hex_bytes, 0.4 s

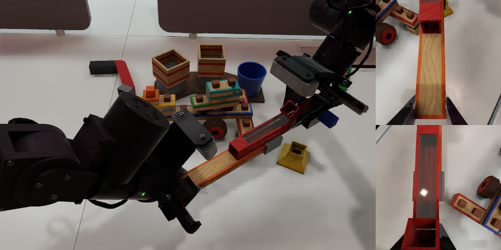R 188 394 384, -42 86 -30, -56 1 83, 24. L 9 418 264, 57 72 39, 55 2 -83, 31. Camera 533, 2 74 68, 100 -2 0

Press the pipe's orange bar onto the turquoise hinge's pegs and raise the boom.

7FF807802800800800FFF7EF80A7EC7FF7EF7FFFFF
